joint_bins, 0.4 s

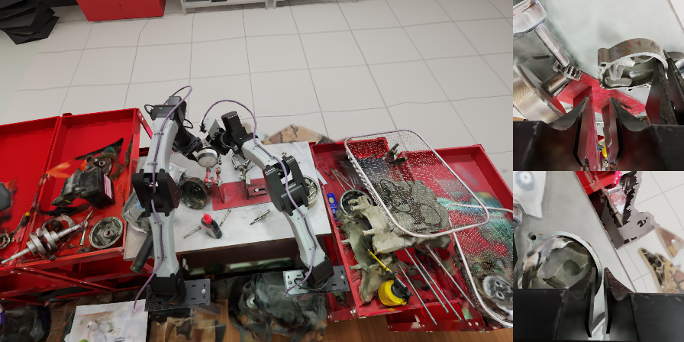R joints 25 134 107 -9 -28 -26, 528 93 92, 44 73 -52, 88 -46 10, 9. L joints -5 138 141 -86 4 -51, 460 150 128, 11 -8 -99, 70 -70 14, 23. Camera -130 -44 974, 51 -2 -86, -9 -100 -3

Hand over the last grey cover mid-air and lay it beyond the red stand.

128 128 128 128 128 128 0 122 140 137 121 125 124 68
